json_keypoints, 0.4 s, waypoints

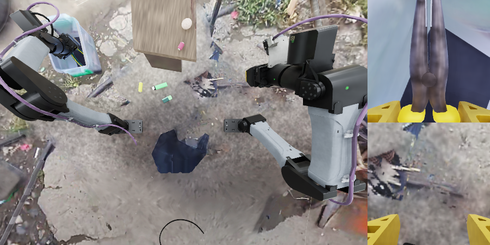R 200 -261 244, 41 10 -91, 24 -97 1, 52. L 382 532 54, 39 26 -88, 62 -78 4, 41. Camera 47 -6 725, -4 0 -100, -1 -100 0
{"right": {"points": [151.3, -272.6, 353.4, 191.5, -225.9, 244.2, 209.1, -296.0, 244.7]}, "left": {"points": [335.8, 500.7, 160.3, 401.2, 508.1, 55.4, 363.1, 556.1, 52.9]}}

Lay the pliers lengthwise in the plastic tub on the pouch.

{"right": {"points": [150.2, -272.7, 353.1, 191.0, -225.7, 244.2, 208.1, -296.6, 244.4]}, "left": {"points": [328.0, 496.4, 144.3, 385.7, 487.2, 33.3, 341.8, 545.6, 29.7]}}
